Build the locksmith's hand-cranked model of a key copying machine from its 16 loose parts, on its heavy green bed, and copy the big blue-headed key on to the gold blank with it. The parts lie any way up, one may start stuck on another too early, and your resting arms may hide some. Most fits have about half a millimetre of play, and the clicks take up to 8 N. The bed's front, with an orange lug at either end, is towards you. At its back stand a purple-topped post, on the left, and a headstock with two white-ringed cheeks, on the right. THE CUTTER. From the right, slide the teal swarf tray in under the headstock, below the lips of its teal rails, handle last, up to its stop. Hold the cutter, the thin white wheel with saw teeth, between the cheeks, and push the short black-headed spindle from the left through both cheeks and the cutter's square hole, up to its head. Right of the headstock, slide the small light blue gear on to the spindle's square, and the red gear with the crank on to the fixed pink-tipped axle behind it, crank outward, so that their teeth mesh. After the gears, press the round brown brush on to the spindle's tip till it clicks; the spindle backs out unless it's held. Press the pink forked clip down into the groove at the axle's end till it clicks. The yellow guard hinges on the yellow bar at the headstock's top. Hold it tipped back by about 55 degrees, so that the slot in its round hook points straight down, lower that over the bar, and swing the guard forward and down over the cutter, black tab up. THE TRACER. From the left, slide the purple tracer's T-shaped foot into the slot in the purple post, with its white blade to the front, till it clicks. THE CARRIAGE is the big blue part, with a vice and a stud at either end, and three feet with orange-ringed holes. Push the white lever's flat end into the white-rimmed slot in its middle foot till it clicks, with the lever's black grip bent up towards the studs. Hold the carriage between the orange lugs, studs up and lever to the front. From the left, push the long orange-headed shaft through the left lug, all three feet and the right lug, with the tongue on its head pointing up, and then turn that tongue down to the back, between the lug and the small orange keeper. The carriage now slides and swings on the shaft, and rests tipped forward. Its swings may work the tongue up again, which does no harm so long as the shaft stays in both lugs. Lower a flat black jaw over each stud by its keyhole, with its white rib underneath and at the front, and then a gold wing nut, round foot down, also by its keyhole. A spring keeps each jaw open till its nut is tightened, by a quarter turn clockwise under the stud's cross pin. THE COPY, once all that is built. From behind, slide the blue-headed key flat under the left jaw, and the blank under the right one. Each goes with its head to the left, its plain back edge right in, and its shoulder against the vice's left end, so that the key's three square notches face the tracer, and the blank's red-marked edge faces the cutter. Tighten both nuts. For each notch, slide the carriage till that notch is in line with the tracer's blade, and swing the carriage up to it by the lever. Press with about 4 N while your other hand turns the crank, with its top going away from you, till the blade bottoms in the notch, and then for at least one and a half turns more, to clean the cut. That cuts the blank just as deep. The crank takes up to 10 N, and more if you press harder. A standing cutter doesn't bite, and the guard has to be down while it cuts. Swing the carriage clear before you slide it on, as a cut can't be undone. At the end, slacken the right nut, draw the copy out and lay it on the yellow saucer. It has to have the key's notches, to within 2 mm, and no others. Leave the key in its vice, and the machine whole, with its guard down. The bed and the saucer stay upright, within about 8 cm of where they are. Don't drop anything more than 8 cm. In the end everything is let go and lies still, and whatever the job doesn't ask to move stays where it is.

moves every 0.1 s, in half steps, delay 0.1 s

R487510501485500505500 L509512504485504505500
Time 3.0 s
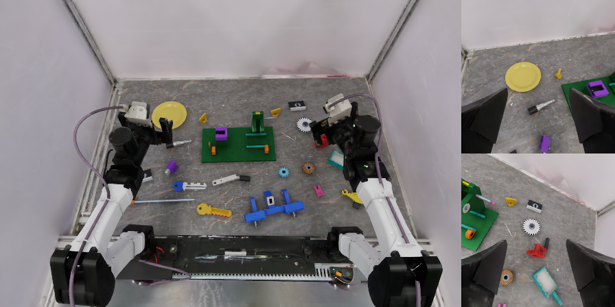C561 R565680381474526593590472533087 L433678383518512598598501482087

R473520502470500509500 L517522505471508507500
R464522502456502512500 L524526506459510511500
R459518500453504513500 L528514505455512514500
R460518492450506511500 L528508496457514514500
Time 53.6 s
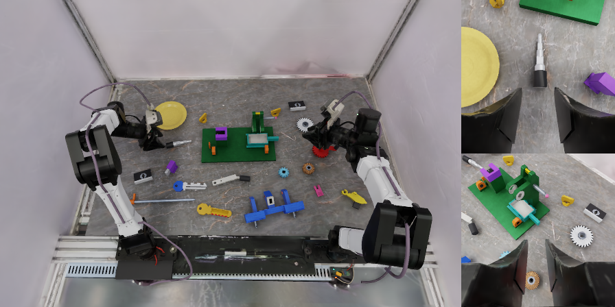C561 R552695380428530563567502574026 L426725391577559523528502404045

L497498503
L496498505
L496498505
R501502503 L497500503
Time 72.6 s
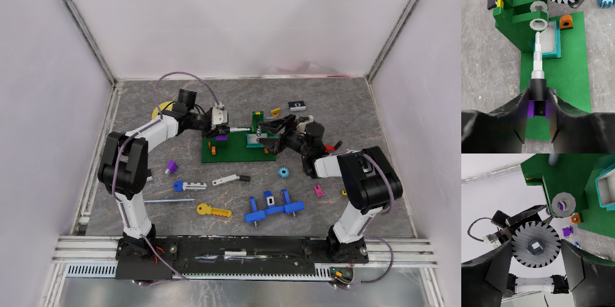C561 R515703386428517567499596473070 L487712392587548515502526404024

R500516500498482504490
R500516500498482504490
R499512497499486502490
R497510497499490502490
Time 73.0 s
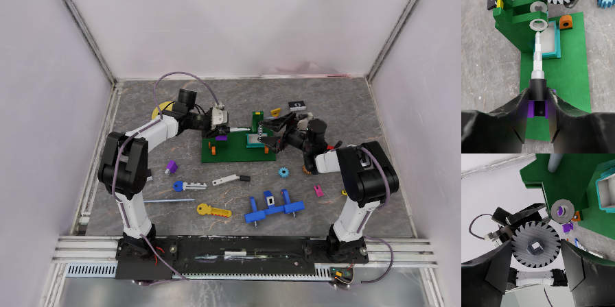C561 R516704388423516562498596473070 L487712392587548515502526404024

R496508494498494499490
R495508496
R496510498
R498510499
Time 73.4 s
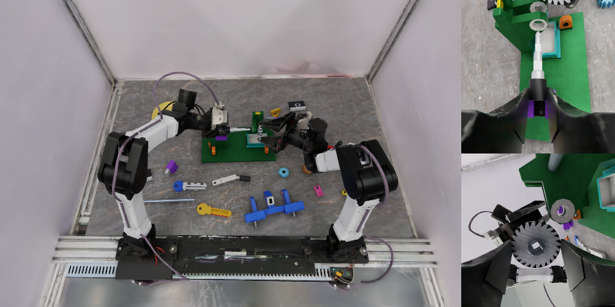C561 R516704387421515560498596473070 L487712392587548515502526404024

R498510499
R499510497
R499510497
R499508497
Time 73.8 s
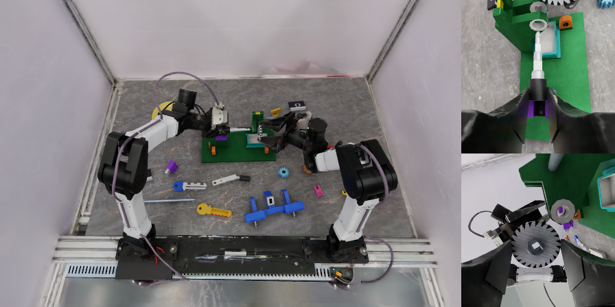C561 R515704387421515559498596473070 L487712392587548515502526404024

R499508497
R499508497
R500506500
R500504500
hold
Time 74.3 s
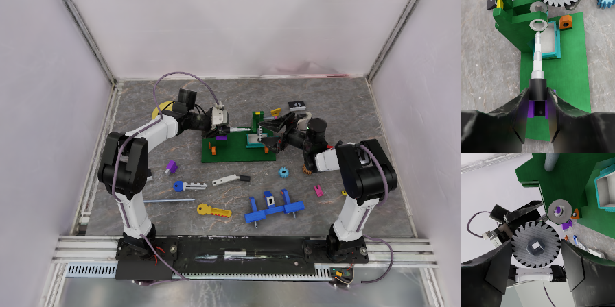C561 R515705387421516559499596472070 L487712392587548515502526404024

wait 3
R499504506502498501490
R499510513
R499510513
R501508513
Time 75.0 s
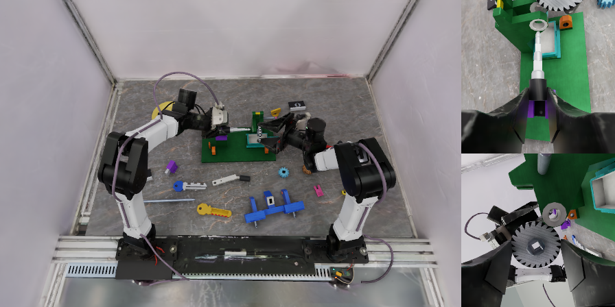C561 R515707388420518558500596471070 L487712392587548515502526404024

R501500513506498502490
R502498516507498503490
R501498518508498501490
R504498517508498501490
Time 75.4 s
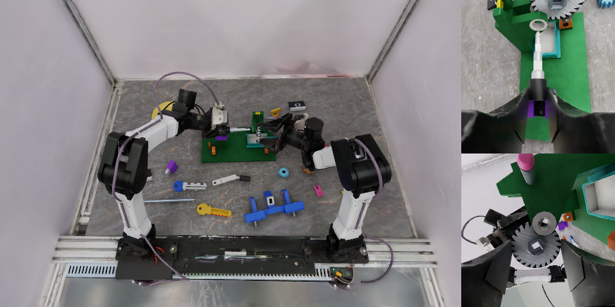C561 R515710389420519557500595469070 L487712392587548515502526404024

R505494515508498501490
R504490510508498501490
R504488506507500503490
R505488504506500502490
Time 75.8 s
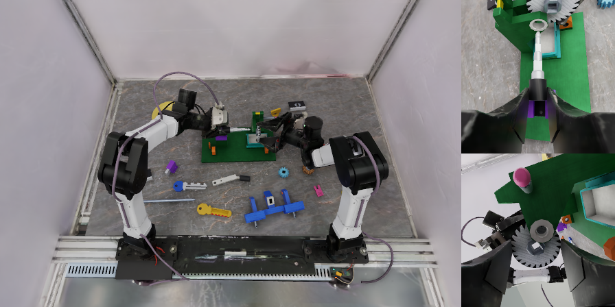C561 R515711391419518556500595469070 L487712392587548515502526404024

R505488504506500502490
R505490504506500502490
R503490503
R503492503
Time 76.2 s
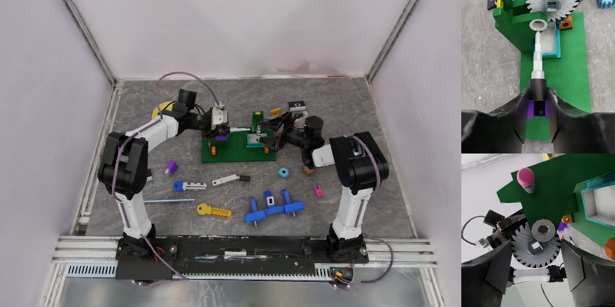C561 R515710391419517556500596471070 L487712392587548515502526404024

R501494503
hold
hold
hold
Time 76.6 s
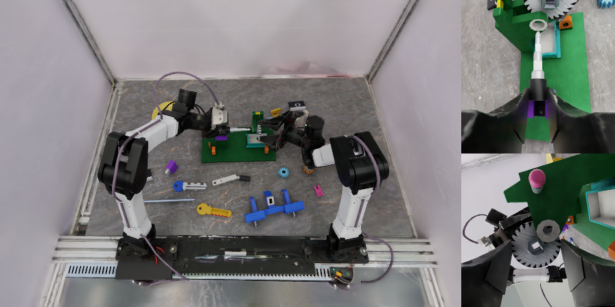C561 R515709391419516556500596473070 L487712392587548515502526404024

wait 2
R500504500
R499504502502498501490
R498506504
R498506504
R498502504
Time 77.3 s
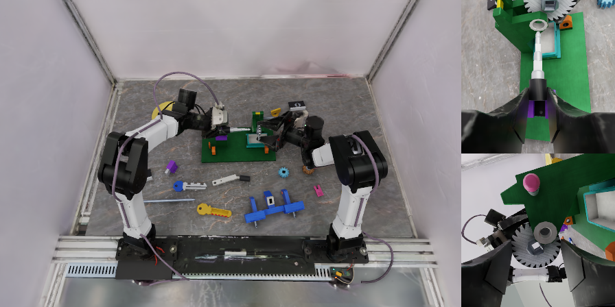C561 R515710392419516556500596473070 L487712392587548515502526404024

R500500504
R502498505
R505498504
R506500502
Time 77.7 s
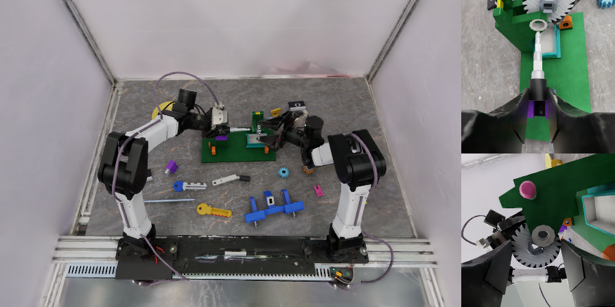C561 R515711392418515556500596473070 L487712392587548515502526404024

R507500503
R503502503
R498502504
R498504506
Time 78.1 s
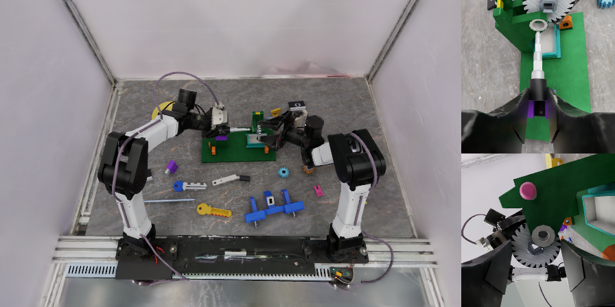C561 R515711392418515555499596473070 L487712392587548515502526404024

R497504507
R498502506
R498500506
R497498503
